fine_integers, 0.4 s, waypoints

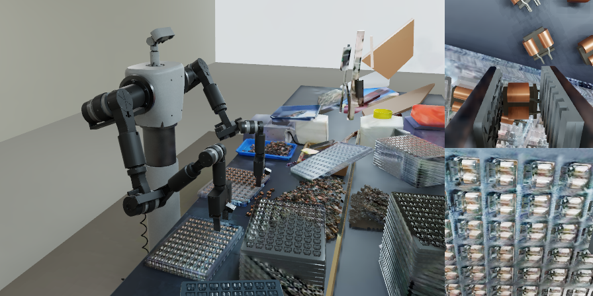R 490 -439 97, 4 -1 -100, 0 -100 1, 80. L 509 30 54, 0 0 -100, 18 -98 0, 20. Camera 945 -1677 874, -32 88 -34, 94 34 0
48992,-43923,9683,31326,-58,605,8000,50929,3032,5432,31260,2897,49,1987

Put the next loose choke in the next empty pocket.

48992,-43923,9683,31325,-59,601,8000,48553,-12,5430,31301,-1399,9,1481
